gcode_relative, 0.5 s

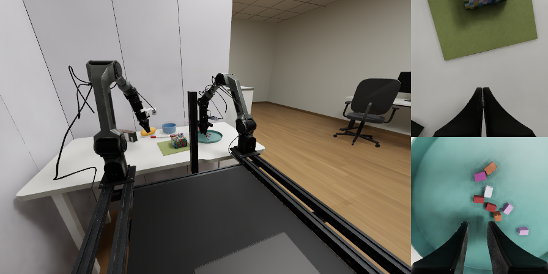R 362 -208 33, -2 0 -100, -90 -44 2, 21. L 304 167 123, -7 -25 -97, -100 9 5, 0. Camera -613 165 442, 85 -34 -39, -37 -93 0

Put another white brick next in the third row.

T1 G91 G1 X0.5 Y-0.9 Z0.2 A-0.6 B0.0 C-0.4 S21.5
T2 G91 G1 X2.0 Y27.9 Z1.6 A0.1 B0.1 C4.7 S0.0
